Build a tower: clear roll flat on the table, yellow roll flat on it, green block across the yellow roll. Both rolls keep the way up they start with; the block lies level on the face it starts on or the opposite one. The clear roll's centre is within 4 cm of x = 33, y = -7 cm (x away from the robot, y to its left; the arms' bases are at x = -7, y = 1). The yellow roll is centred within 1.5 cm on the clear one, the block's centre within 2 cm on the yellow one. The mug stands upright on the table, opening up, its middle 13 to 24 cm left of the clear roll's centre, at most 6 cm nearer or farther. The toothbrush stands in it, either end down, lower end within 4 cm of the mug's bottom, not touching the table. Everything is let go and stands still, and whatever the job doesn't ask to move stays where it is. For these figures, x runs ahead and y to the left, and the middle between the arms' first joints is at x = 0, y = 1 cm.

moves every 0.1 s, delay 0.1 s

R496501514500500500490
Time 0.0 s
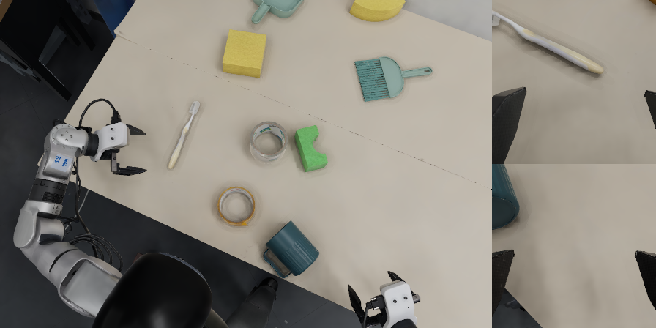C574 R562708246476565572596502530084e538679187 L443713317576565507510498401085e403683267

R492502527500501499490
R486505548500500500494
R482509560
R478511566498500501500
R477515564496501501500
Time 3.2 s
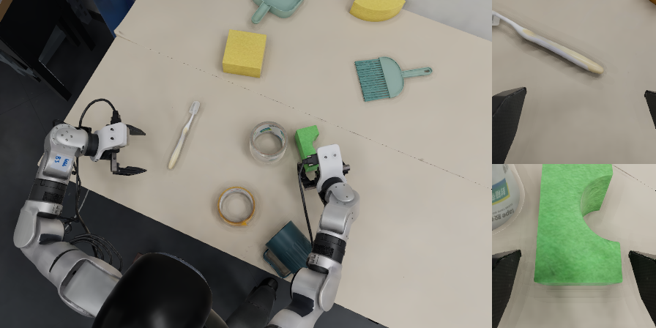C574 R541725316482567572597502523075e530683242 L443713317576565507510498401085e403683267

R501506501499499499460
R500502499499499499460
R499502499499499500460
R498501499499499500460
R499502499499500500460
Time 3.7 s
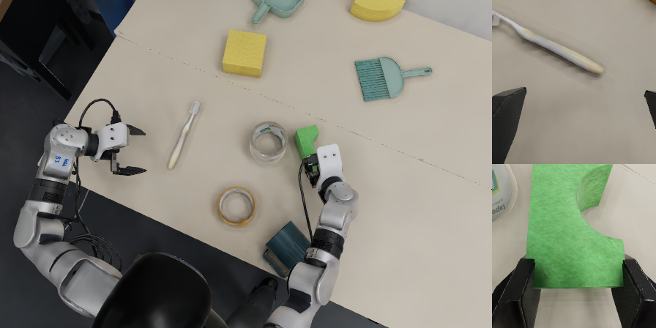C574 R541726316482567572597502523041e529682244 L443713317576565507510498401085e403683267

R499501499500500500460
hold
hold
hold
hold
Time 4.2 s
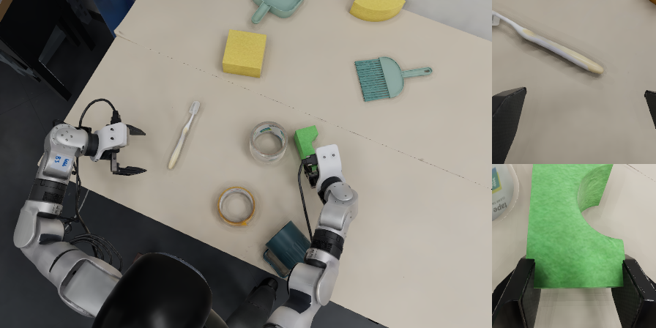C574 R541726316481567572597502524041e530682244 L443713317576565507510498401085e403683268

R500490500500499500490 L513500500500502501460
R500480500 L525499501499503503460
R512468492 L546498502498504505462
R522462485501498502490 L557500502497504506481
R535463471501498502490 L564500501498503506492
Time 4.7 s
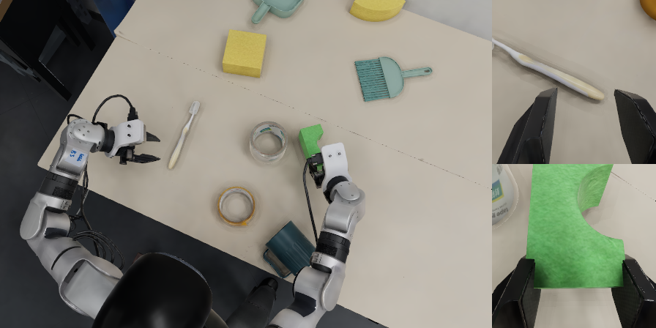C574 R547718313483568571597500524041e534680240 L457711319574567503506499400034e409683273

R539467463501498503490 L564502499497502506500
R540470456502498502490 L564501498497501506500
R538475453502498503490 L563500498498500506500
R537476450502498502490 L562501497499499507500
R537476449503499501490 L562501498500498508500
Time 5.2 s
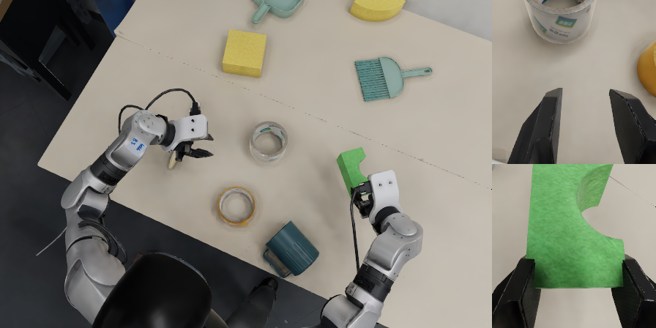C574 R568705289481569570597501525041e544675226 L491709317570571499502497400033e431683285

R529481456 L561506498500497511500
R521484466503501501490 L560510498501496513500
R510490483503501501490 L546512500501496512500
R505493493 L532511502502496510500
R501495499 L514506504502497507500
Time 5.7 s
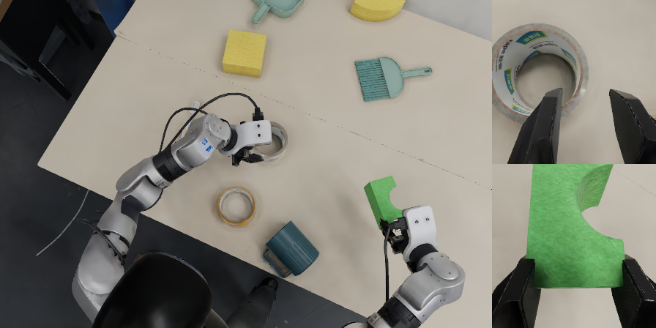C574 R575702278482568571597501524041e547672218 L513712315560580501506496400033e450680288

R501496499 L507500503503499503500
R501496499 L503497503503500501500
R501496499 L504495501
R501497500 L504495500
L505495500
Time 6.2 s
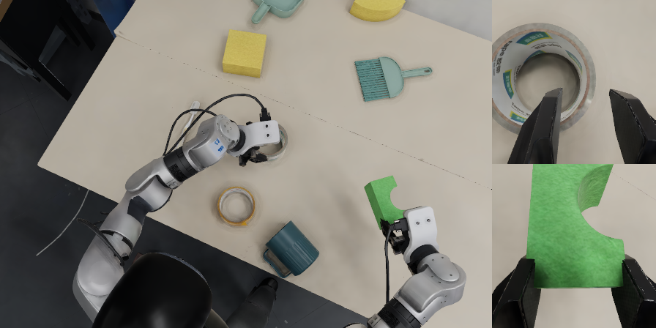C574 R575701278482567572597501524041e547672218 L514713316558582502508497400033e454678288

L504495500
L502497500
hold
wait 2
L505503498
L510506497
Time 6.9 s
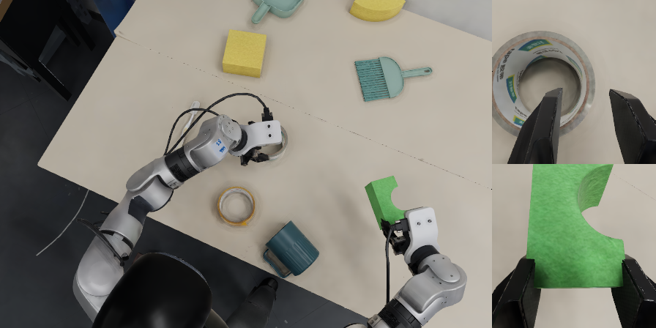C574 R575701278482567572597501524041e547672218 L515712316558581503507499400033e456678287

L511513498
L507519502
L505519503
L503518502
L500512501499499500468
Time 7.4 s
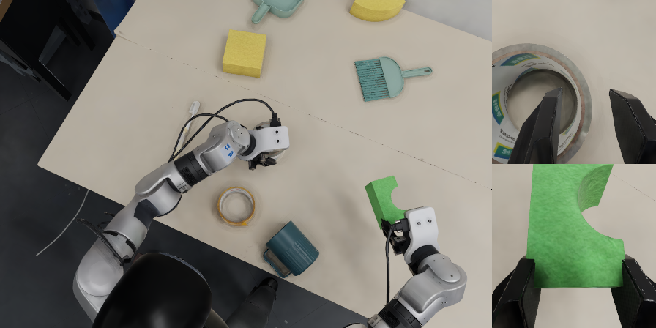C574 R575701278482567572597501524041e547672218 L519719315558581503506500400025e459679285

L499507500499499500468
L499504500499500500482
L498504499499500501491
L498504499499500501491
L498504499499499501491
